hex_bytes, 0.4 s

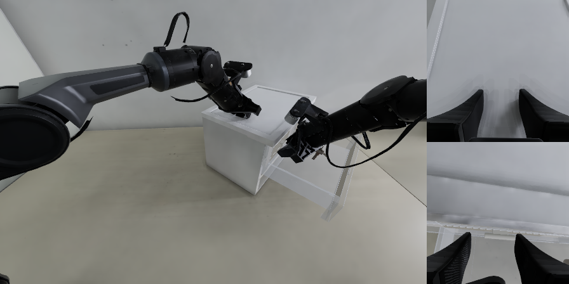R 196 289 343, -41 78 47, 64 -12 76, 45. L 76 218 431, 47 72 51, 73 0 -69, 39. Camera 462, -3 61 79, 100 4 0

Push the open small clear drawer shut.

7FF8008008057F77E88888048058038008008009E9
